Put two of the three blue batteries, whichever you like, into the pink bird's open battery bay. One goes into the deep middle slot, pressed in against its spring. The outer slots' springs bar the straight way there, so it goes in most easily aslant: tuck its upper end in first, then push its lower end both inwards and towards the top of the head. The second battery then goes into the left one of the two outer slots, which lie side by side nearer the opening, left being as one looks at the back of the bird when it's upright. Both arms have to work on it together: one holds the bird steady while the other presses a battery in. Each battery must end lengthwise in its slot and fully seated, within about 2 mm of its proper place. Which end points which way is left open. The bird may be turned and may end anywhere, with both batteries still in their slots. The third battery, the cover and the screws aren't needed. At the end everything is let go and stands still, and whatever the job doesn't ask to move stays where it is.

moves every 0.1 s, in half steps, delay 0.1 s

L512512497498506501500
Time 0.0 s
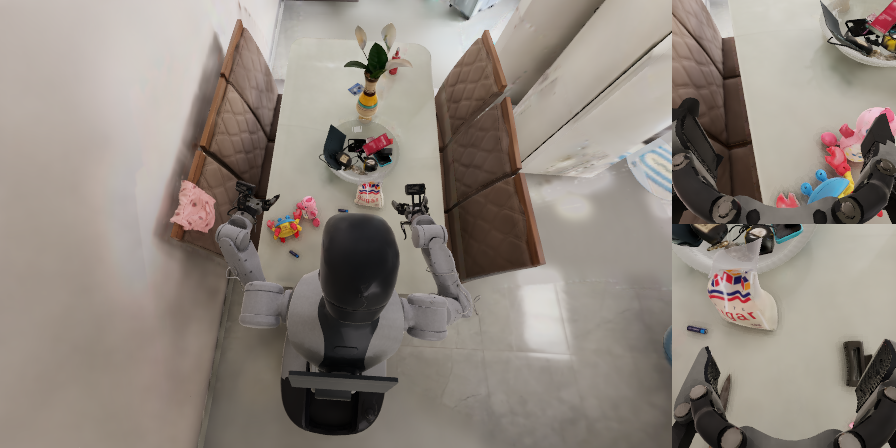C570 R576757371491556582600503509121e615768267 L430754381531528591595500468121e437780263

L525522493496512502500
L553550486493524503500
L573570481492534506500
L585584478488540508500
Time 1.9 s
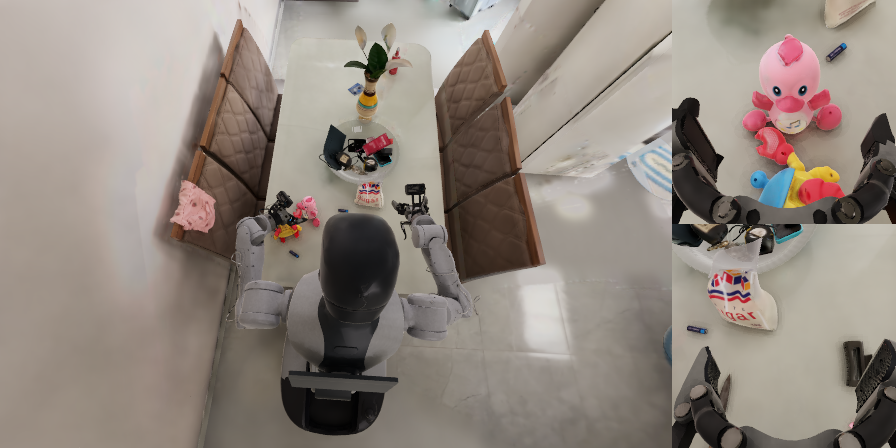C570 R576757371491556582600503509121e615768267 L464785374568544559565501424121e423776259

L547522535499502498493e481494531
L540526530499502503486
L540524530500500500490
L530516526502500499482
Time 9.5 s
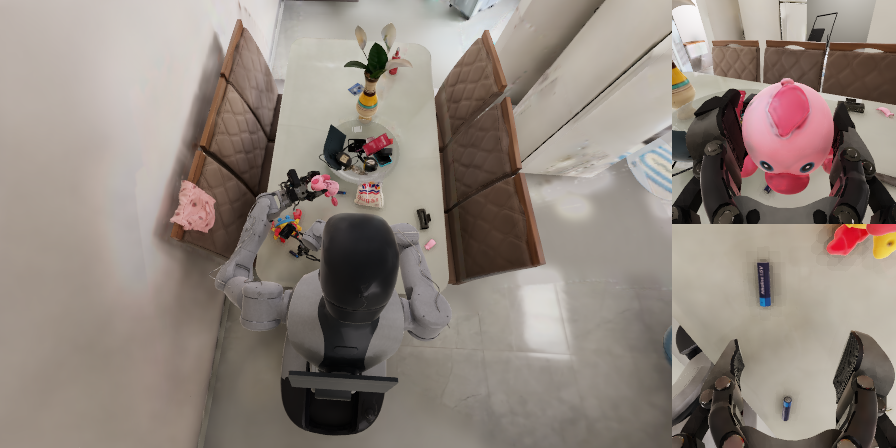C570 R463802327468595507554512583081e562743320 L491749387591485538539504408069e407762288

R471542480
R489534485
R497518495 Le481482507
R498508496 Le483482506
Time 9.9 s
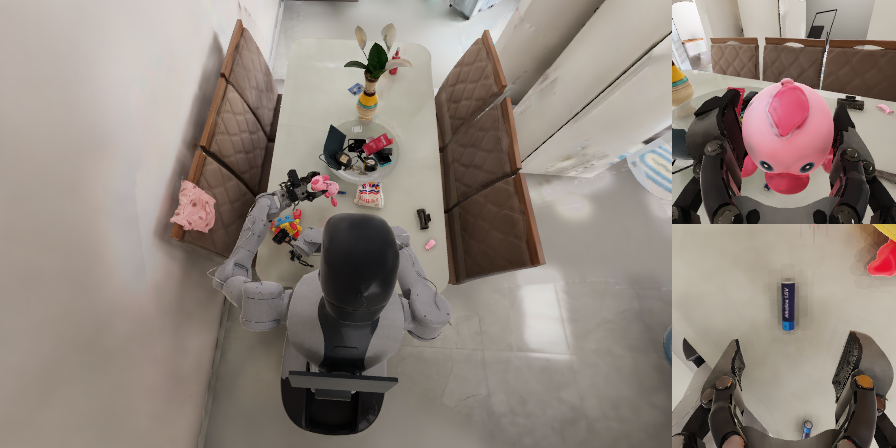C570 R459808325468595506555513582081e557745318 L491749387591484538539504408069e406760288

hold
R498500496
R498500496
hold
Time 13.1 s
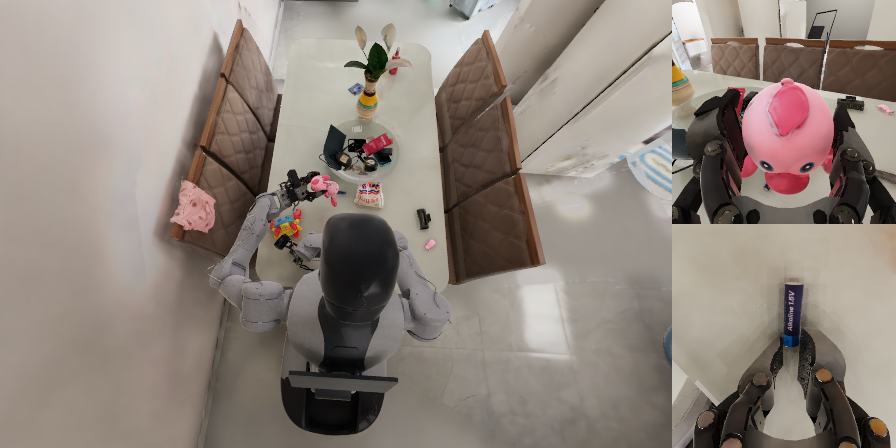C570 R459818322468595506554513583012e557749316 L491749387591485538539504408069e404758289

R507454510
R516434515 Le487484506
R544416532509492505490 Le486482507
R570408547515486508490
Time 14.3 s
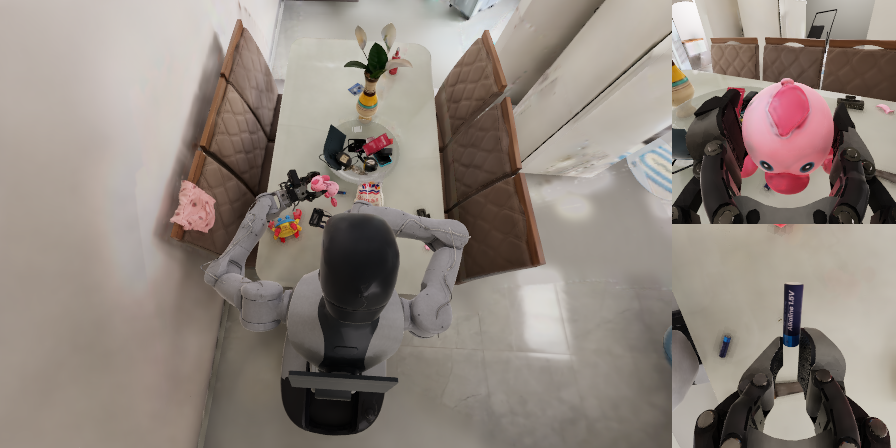C570 R498771343454588513527500596012e602725318 L492749387592484537538504408069e402755291

R599400560516486510490 L553500466501526479490
R599400560516486510490e574452450 L575500452504536471490
R596404559515488508490e561452451 L586502449505540469490e565516554
R594404560517490508490 L585498449505540469490e570506560
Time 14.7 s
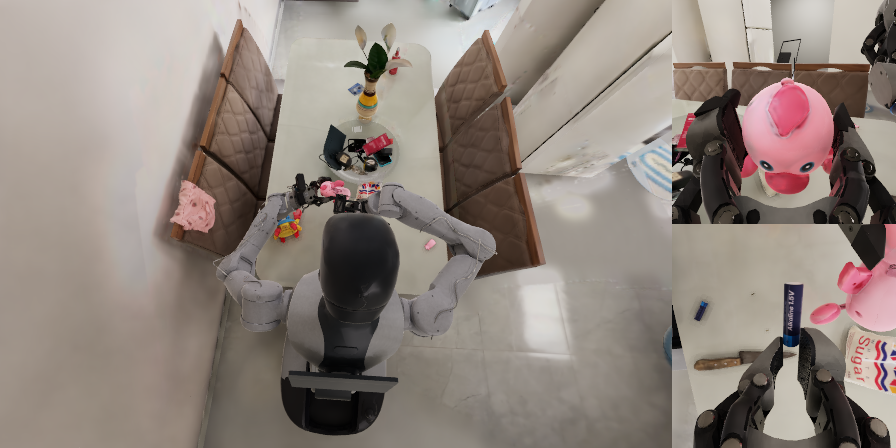C570 R516752353446583514514493599012e617718309 L503748378593468517518502402069e410759296

R569428543511494506490 L564502461501530479490
R546450532507498506490 L543504478500520487490
R519478513 L514502493502508495490
R508490507e504488494 L506504499
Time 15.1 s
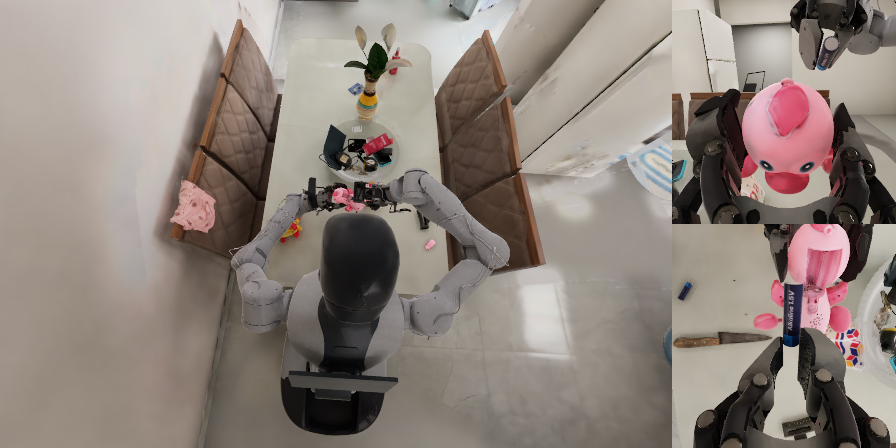C570 R528740360442580516509486599012e622713304 L515748371589454498499503400069e421761304

Re503488496
hold
hold
hold
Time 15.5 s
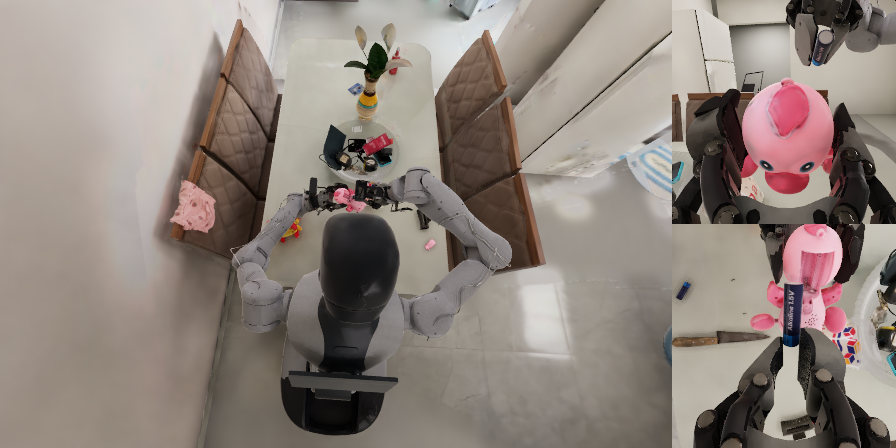C570 R529739361442580517509486599012e623712303 L516748371589455498499503400069e421760304

hold
hold
hold
hold
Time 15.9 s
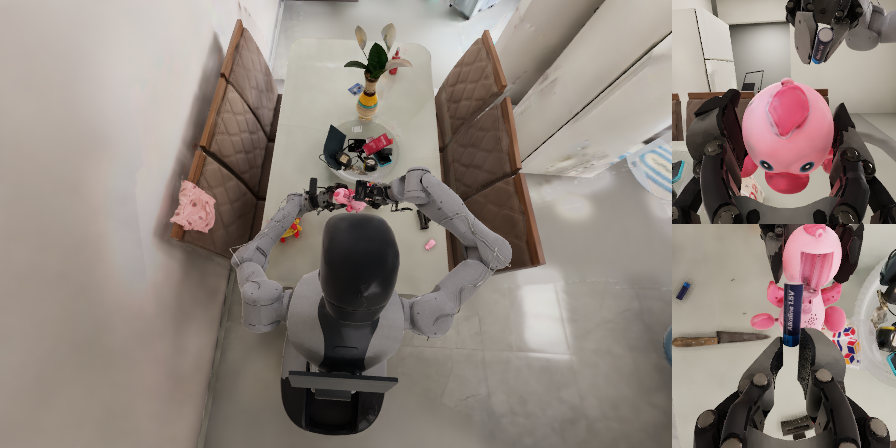C570 R528739361442580517509486599012e623712304 L515748371589455498499503400069e421760305

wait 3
R498510510505500491490
R495518518509502482490
R490526525513502472490
R485528529516502468490e462462533
R479530525514500469490e460458532
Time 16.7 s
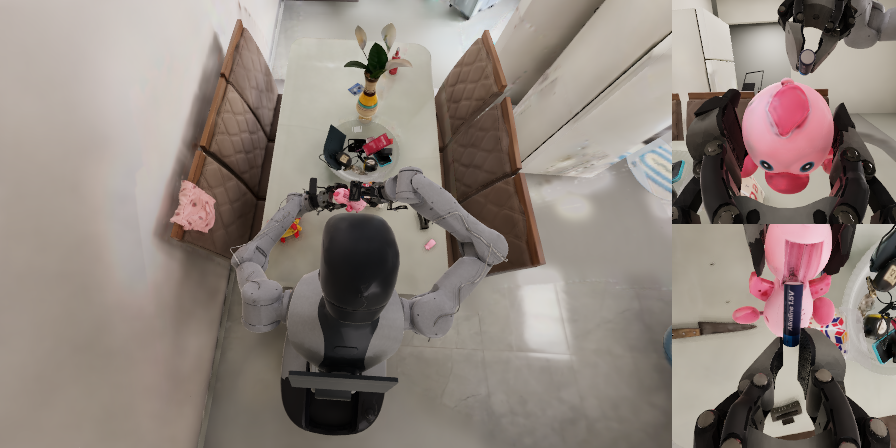C570 R528743365454586524509477597012e619710307 L515748371589455498499503400069e421760305

R479532521512500470490
R475532512508500479490
R470532503502500486490
R476526500502500495490e478474510
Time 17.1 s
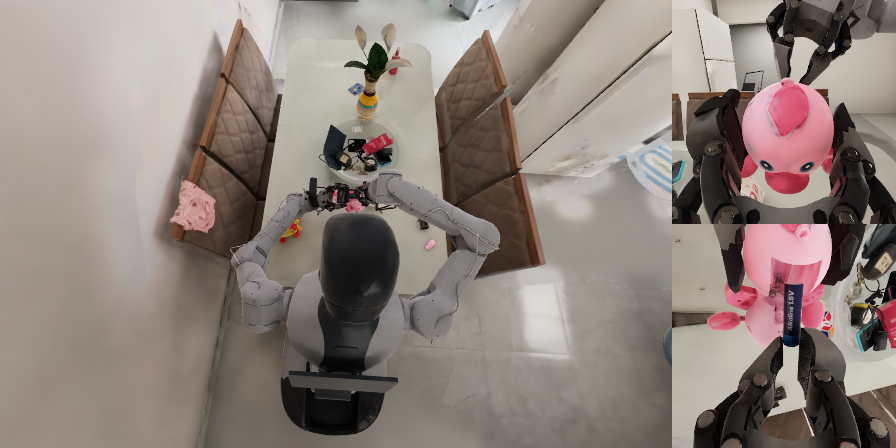C570 R524749369470590531505469595012e611704313 L515748371589455498499503400069e421760305

R478522499e490472502
R487512501504500503490
R485510501505498506490
R490508498505500506490
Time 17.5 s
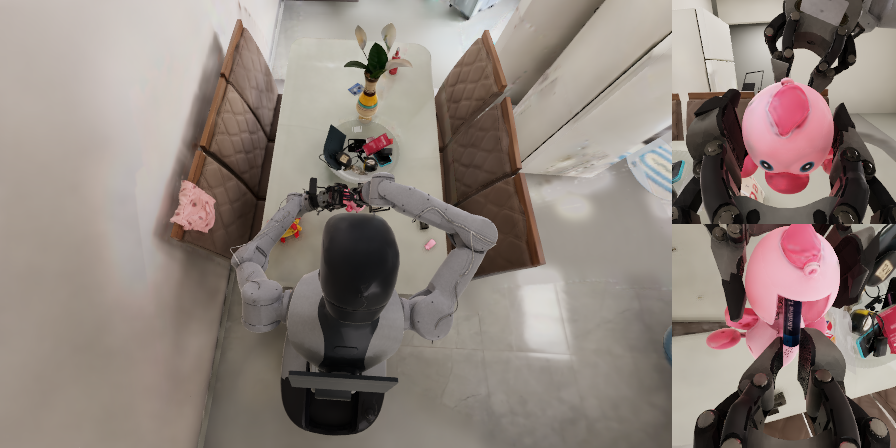C570 R520752370469589533505467594012e609701314 L515748371589455498499503400069e421760305

R494510496503500505490
R496506495
R498504496e501492497
Re499490498
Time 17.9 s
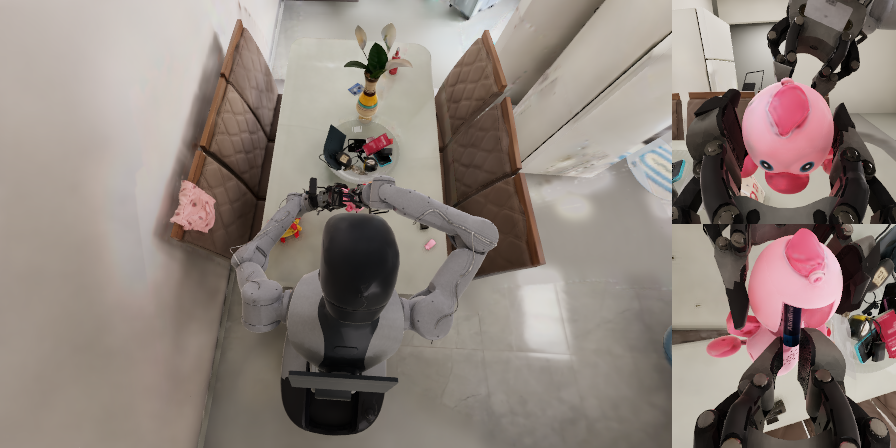C570 R519753370466588534506466594012e610702314 L515748371589455498499503400069e421760305

hold
hold
hold
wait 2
R500502500500500500514
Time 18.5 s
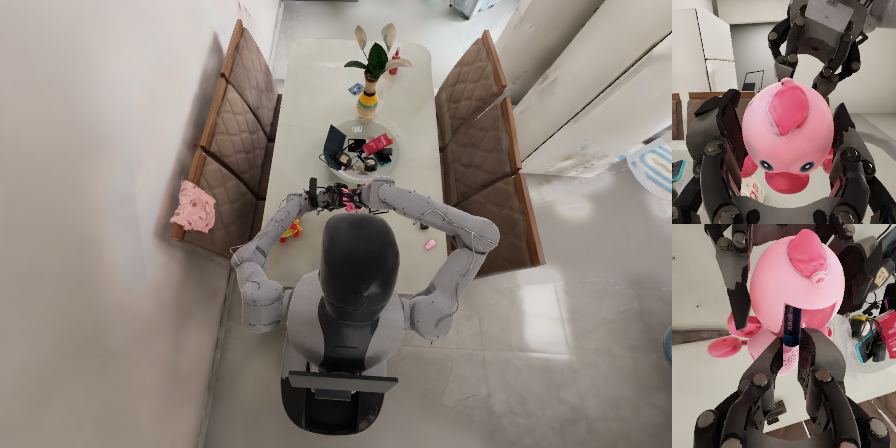C570 R519754370466588534506466594012e610701313 L515748371589455498499503400069e421760305

R500500500500500500507
R500500500500500500505
hold
hold
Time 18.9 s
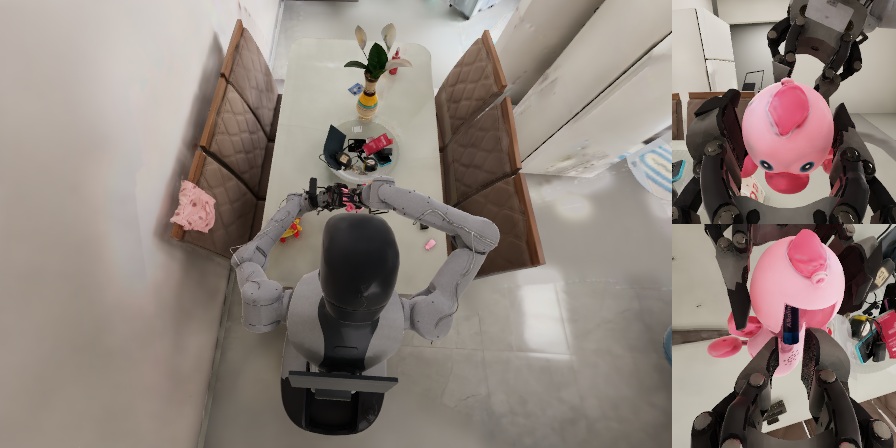C570 R519754370466588534506466594020e610701313 L515748371589455498499503400069e421760305

hold
R502496499
R503492496
R509478491500500500512
R515468489500500500512
R523476493489526505526
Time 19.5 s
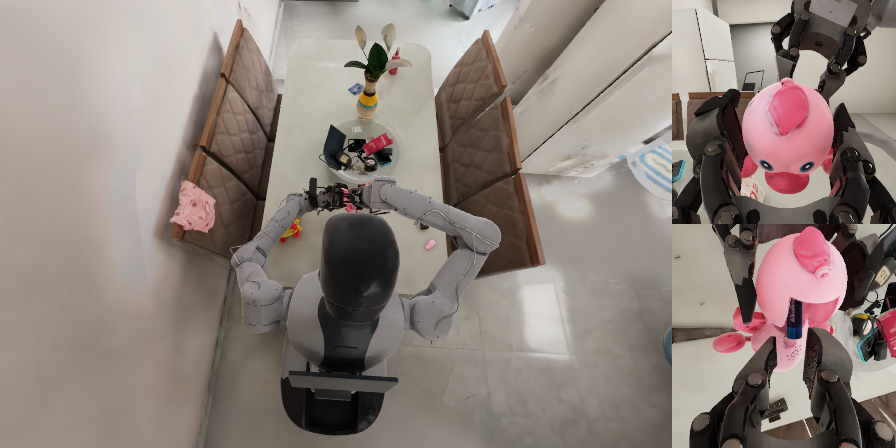C570 R520752368466588533506466594026e611701313 L515748371589455498499503400069e421760305

R528490498477550508519
R529500502472558511530
R529504504470560512520e498484496
R530508503470560512530e498484496
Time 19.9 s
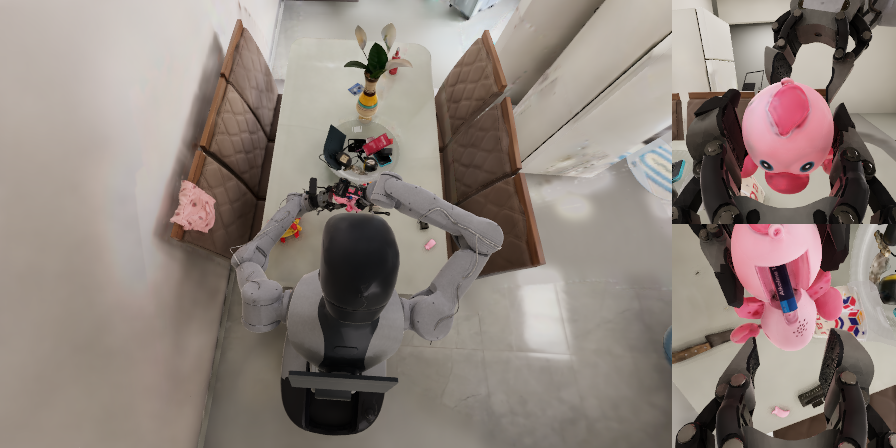C570 R525750367471591529540484590060e611699312 L515748371589455498499503400069e421760305

R534508506471562509520
R531512505470562512524
R528516507470562512514
R527522505470560512517
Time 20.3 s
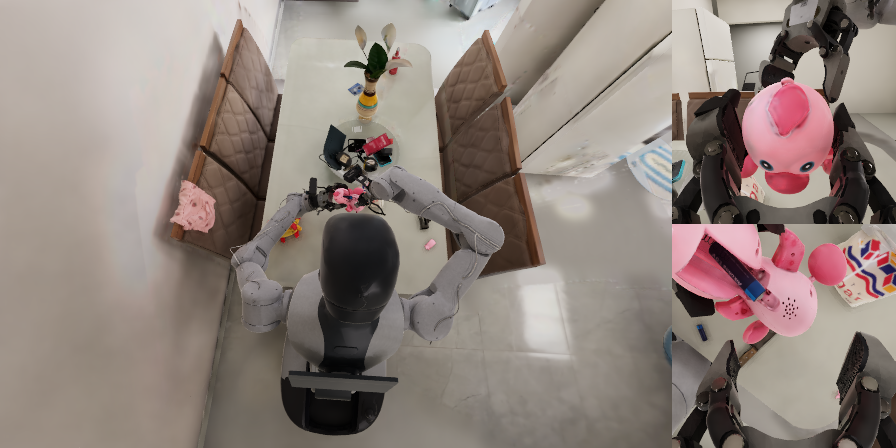C570 R531752367474594521576506564092e611698312 L515748371589455498499503400069e421760305

R527522505468560513510e504500498
R527524505468562513515e504500498
R530522512471564509510
R524518509474552510512
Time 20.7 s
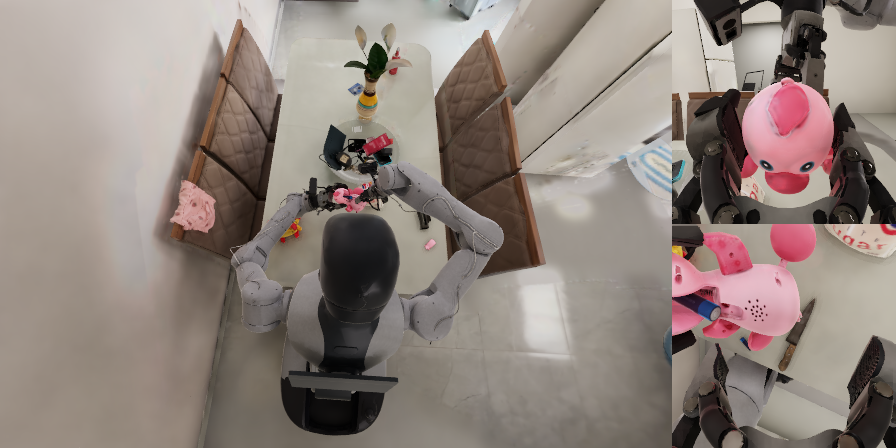C570 R535757368474596511595524521111e612699312 L515748371589455498499503400069e421760305

R520518506478542510507
R511510506489524505500
R504504503496508502500e501492497
Re499488498
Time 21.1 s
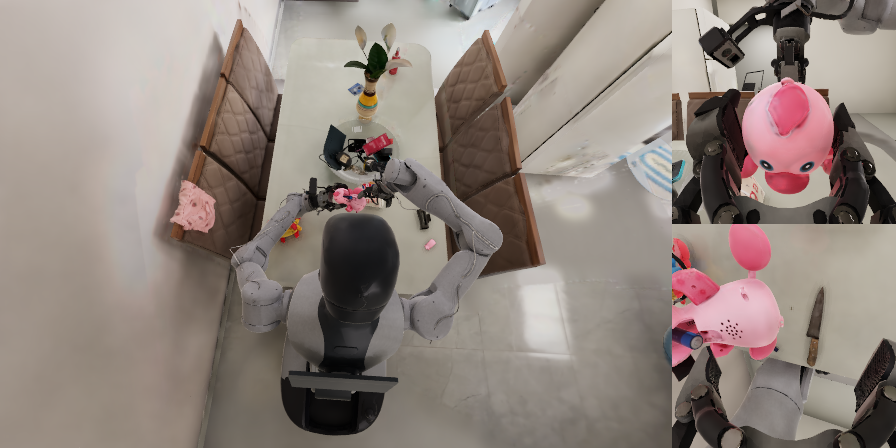C570 R539760369471596506595529495120e613702311 L515748371589455498499503400069e421760305

R504498503
R502498504
hold
hold
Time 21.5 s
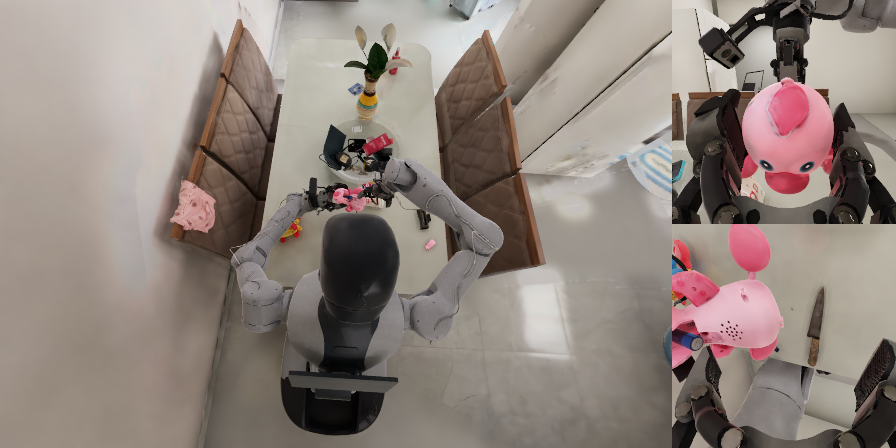C570 R539760369471596506595529494120e613701311 L515748371589455498499503400069e421760305

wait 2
R492500497
R485502496500498500500
R481506498
R479512499
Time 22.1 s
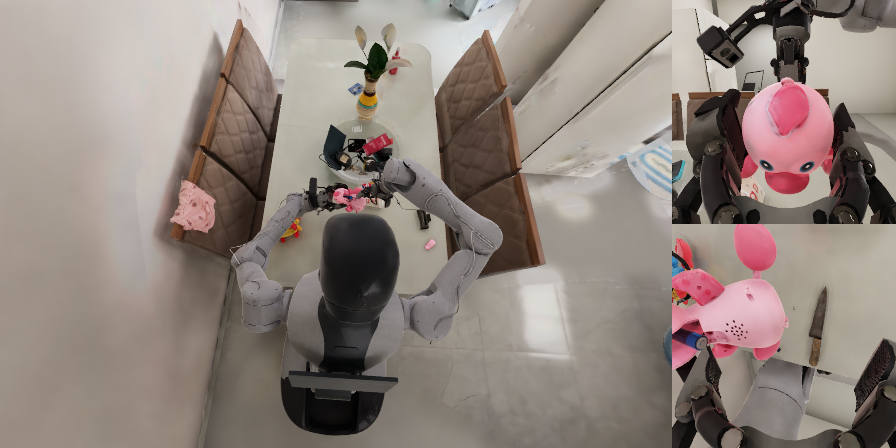C570 R537760369471595506595529495120e612701312 L515748371589455498499503400069e421760305

R480514500e487486506
R483514501e486482504
R492512506
R489512505
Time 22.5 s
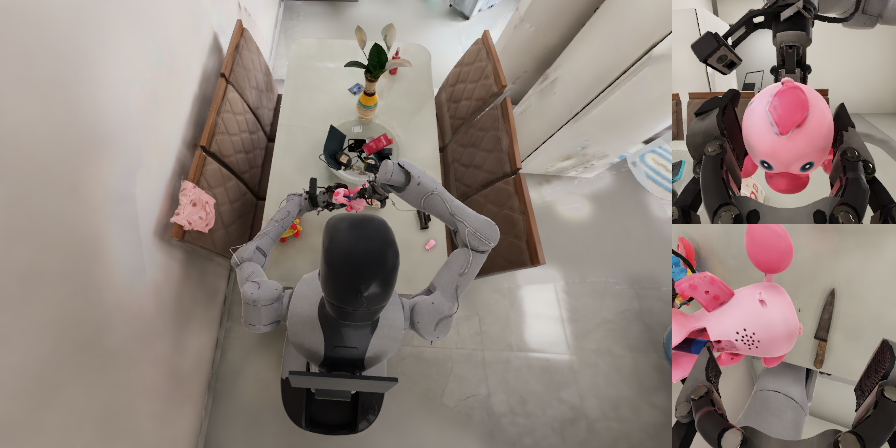C570 R533762369471595506595530495120e610699313 L515748371589455498499503400069e421760305

R487506501
R488502499
R487500500e490480502
R484500499e489478501
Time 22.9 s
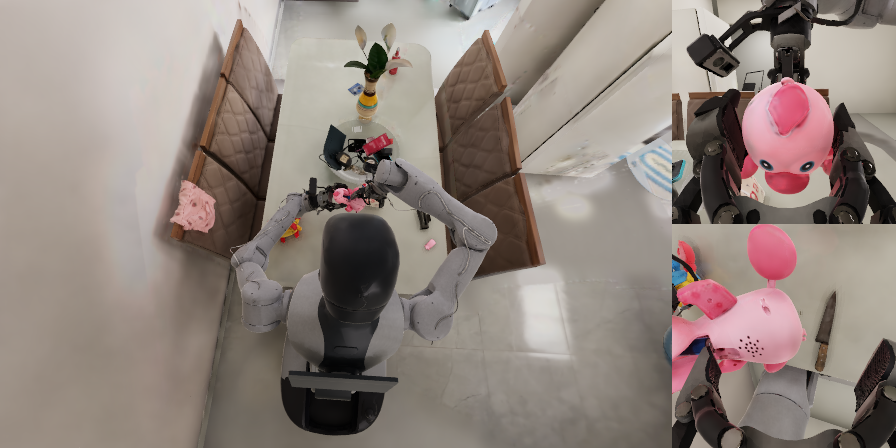C570 R532763370471596506595529494119e608699314 L515748371589455498499503400069e421760305

R486504498
R484508499
R489508496 L505500496
R495508494 L505500496
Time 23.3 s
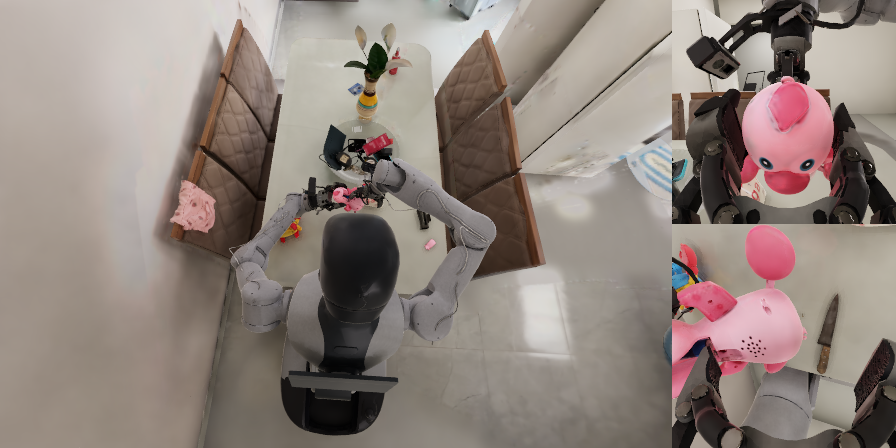C570 R531764371472596507596529494119e607697314 L514748372589455499500503400069e421760305

R499504494e499480494 L505500496
R504502494e501476493 L505500496
R510492493 L505500497
R513484494
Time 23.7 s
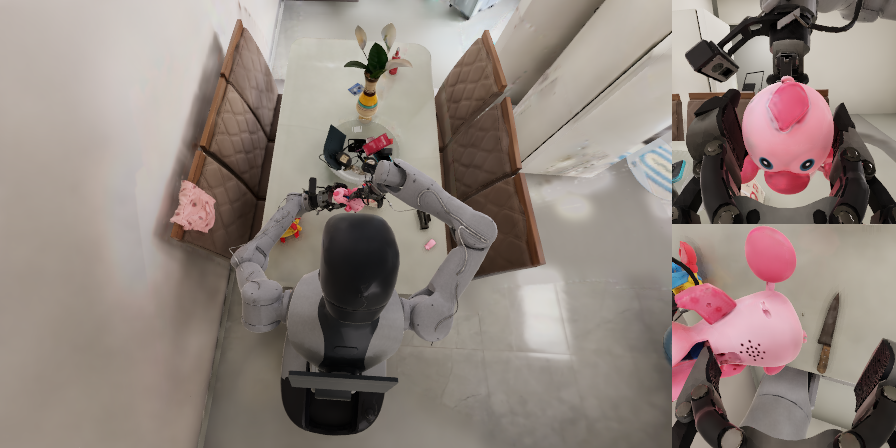C570 R531764370471595506595530495119e607695314 L515748371589455498499503400069e421760305

R503482496
R494484501
R487498500e487478500
R485506501e486480502
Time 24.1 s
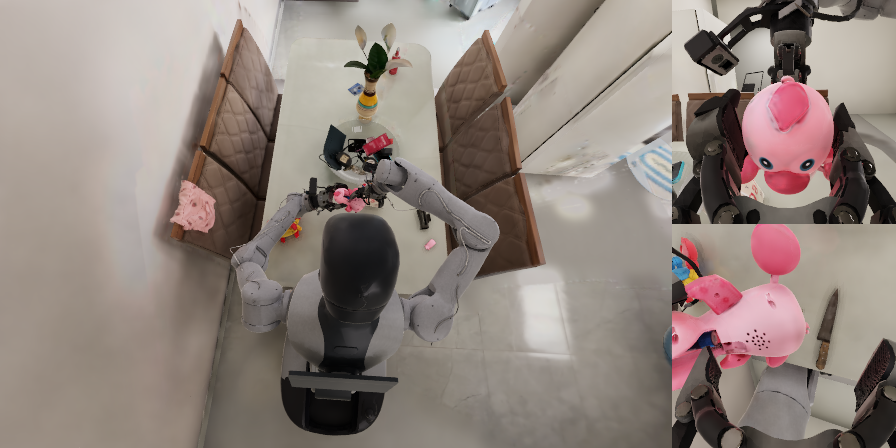C570 R531761369470595506595530495119e606693313 L515748371589455498499503400069e421760305

R490514502
R489514501
R488516499
R488518497e486490504 L501496497
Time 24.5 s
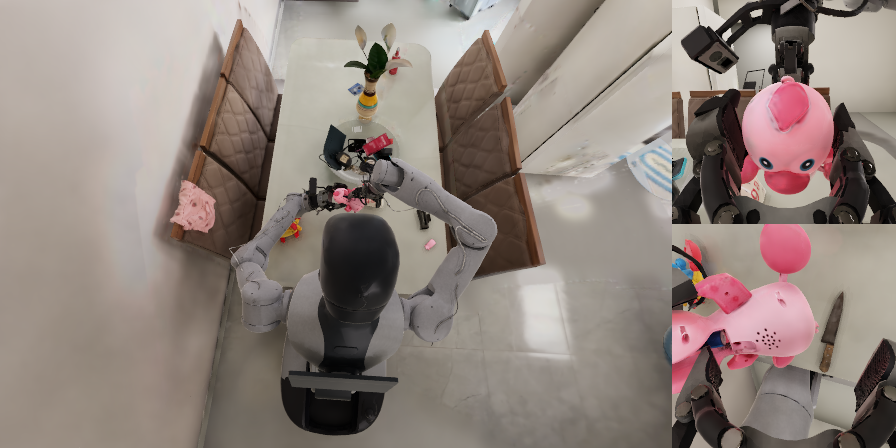C570 R529763370471595507595530495119e604691314 L515749372590456499500503400069e421760305

R489514496e489488501 L503494496
R496508495 L506490493
R496506495 L506486493
R496506495 L506486493
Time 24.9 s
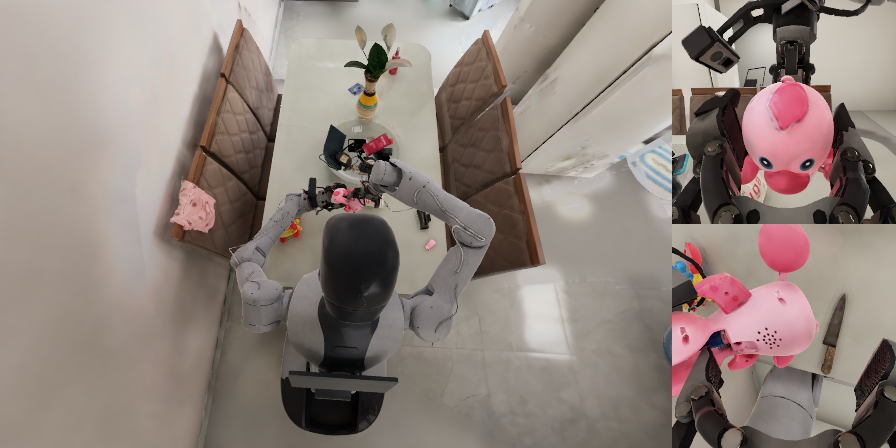C570 R528764370471595507595530494119e604690314 L514750372590457499500503400069e420760305

R496506495 L506488493
R496506495 L506488493
R496506495 L506486493
R496506495 L506486493
R505498496500498509500 L506488493
R512490497501498517500 L506488493
R521494497501500511500 L505490496
R522498499 L500496500
R517506499
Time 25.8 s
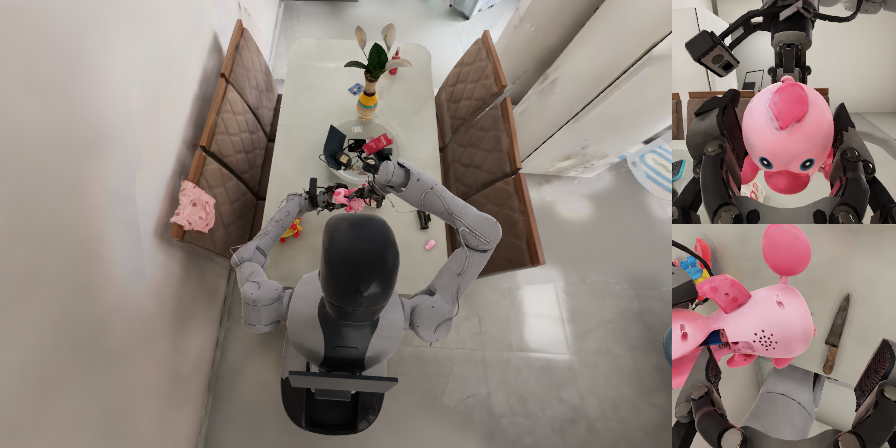C570 R530763369464593507593536496120e608690312 L515748371589455498499503400069e421760305

R515510499e504490494
R510508498e500490496
R506504499
hold
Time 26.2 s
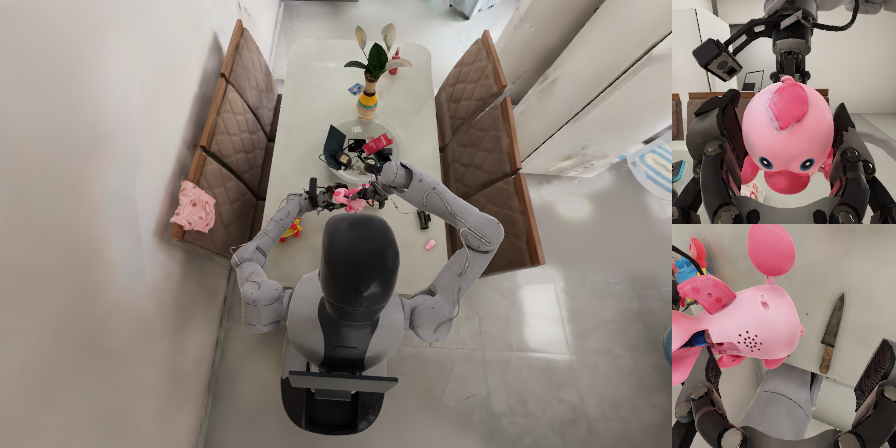C570 R532764369464593507593536495120e609690311 L515748371589455498499503400069e421760305

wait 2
R496508502498500501500
R494512501499502503500
R492514502
R491510500
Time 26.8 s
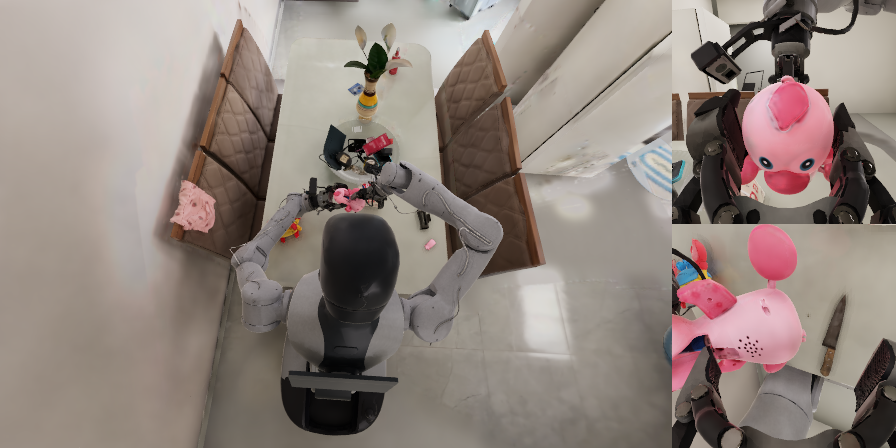C570 R531765370463593507593537495120e608690311 L515748371589455498499503400069e421760305

R491502500
R491496500
R489496501
R487496501e487486501
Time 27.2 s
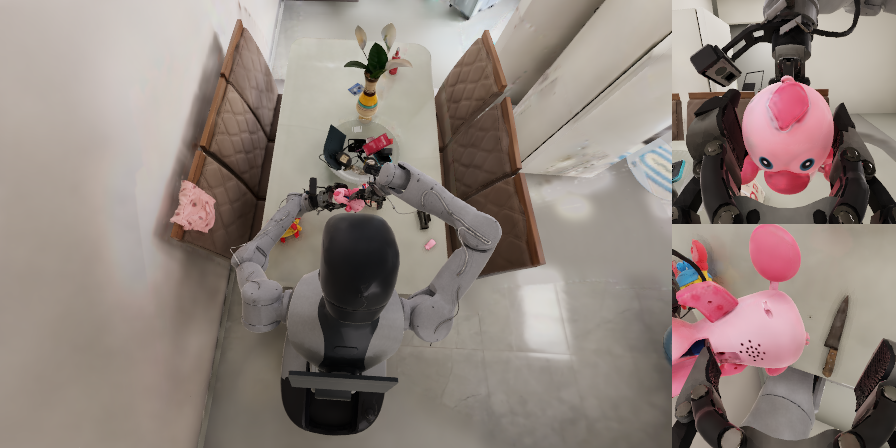C570 R530766370463593507593537494120e608691312 L515748371589455498499503400069e421760305

R485500501e486486502
R487504500 L503500496
R488502497 L505500496
R489502496 L506498495
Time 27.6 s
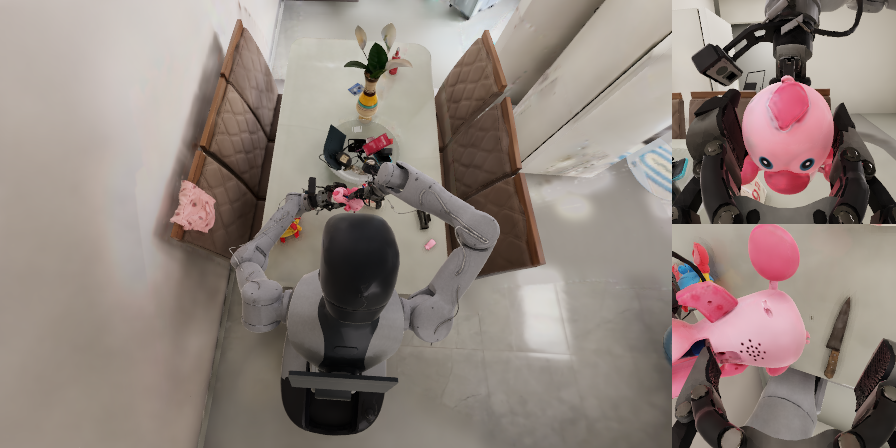C570 R529766370464593507593537494120e606689312 L514748372589455499500503400069e421760305

R489502496 L508498494
R489500496 L508498494
R491500495 L507498492
R491502495 L507500492
R491502495 L507500492
R491502495 L507498492
R496496495 L507498492
R499490494 L507498492
R499488494 L508500494
R496488497 L506502495
R492488497 L505504496
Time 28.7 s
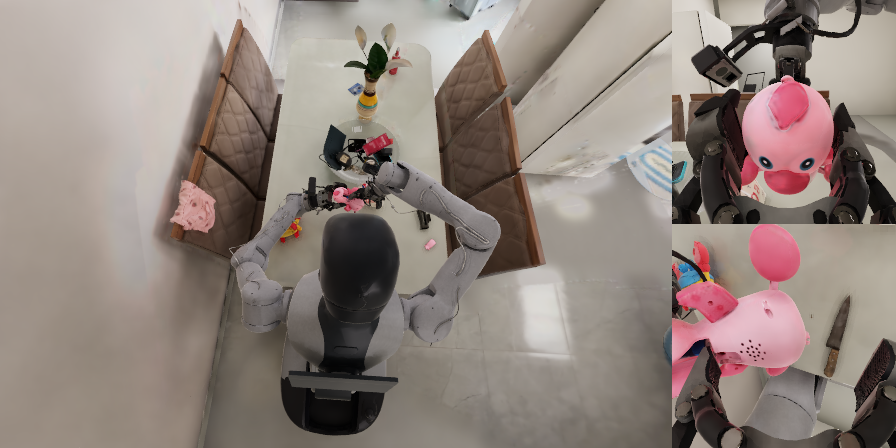C570 R530765370464593507593537494120e606688312 L515747371589454498500503400069e421760305

R490488498 L505506496
R490490498 L505506497
R490492498e493488499 L505506497
R490492498e493488499 L505506496
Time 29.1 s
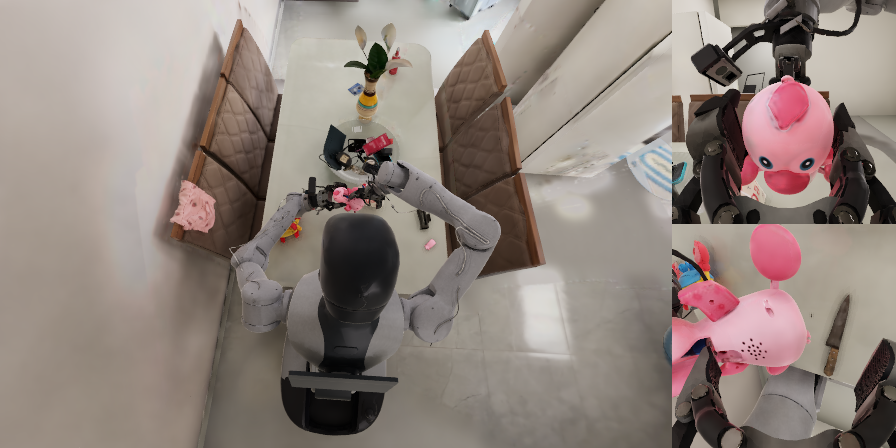C570 R530764370464593507593536494119e606688312 L515747371589454498500503400069e421760305

R490494498 L505508496
R490494498 L505508496
R490494498 L505508496
R490494498 L505508496
R490494498 L505508496
R490490498 L505508496
R490484498 L505508496
R490482498 L505508497
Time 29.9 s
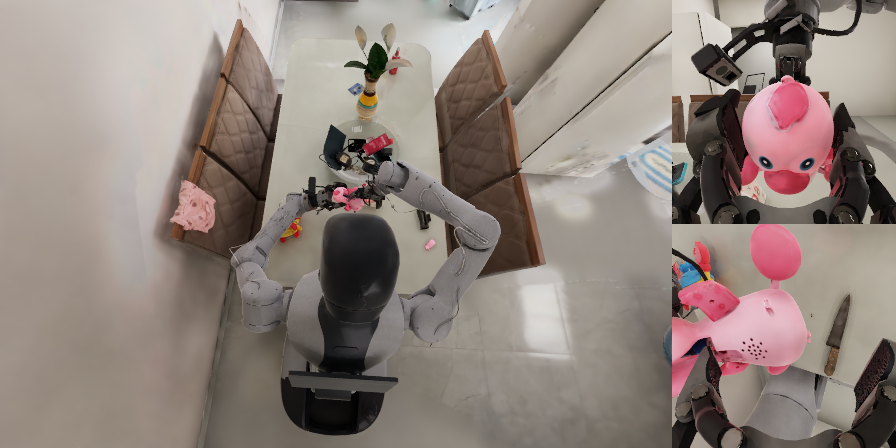C570 R529764370464593507593536494119e605686311 L514747372589454498500503400069e421760305

R490482498 L505508496
R489482496 L506508495
R497488499 L502504499
R499492498
